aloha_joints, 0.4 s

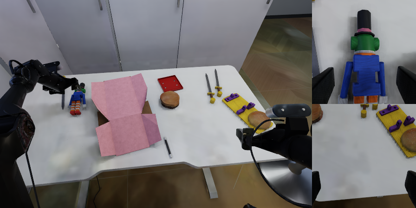R joints -33 39 -45 25 62 -33, 198 -310 217, 71 -4 -70, -5 -100 0, 99. L joints 12 127 -113 -19 56 13, 548 344 89, 47 -12 -87, 5 -99 16, 73. Camera -15 -10 607, 65 -5 -76, -7 -100 0
[0.208, 2.212, -1.975, -0.338, 0.972, 0.219, 0.73, -0.568, 0.676, -0.785, 0.436, 1.088, -0.582, 0.99]

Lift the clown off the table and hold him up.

[0.168, 2.352, -2.123, -0.278, 0.944, 0.165, 0.66, -0.568, 0.676, -0.785, 0.436, 1.088, -0.582, 1.00]
